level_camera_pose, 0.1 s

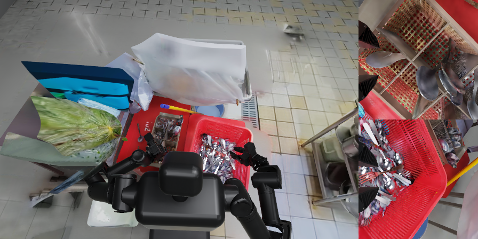R 339 1132 421, -46 66 59, 79 0 61, 31. L -103 1230 416, 17 98 11, 83 -20 51, 42. Camera 1386, 0 87 50, 100 0 0
R585783355454566559579500561031 L474808354517598511583480551042

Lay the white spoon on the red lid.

R585783355454566559579500561032 L479812355513599506584485553043
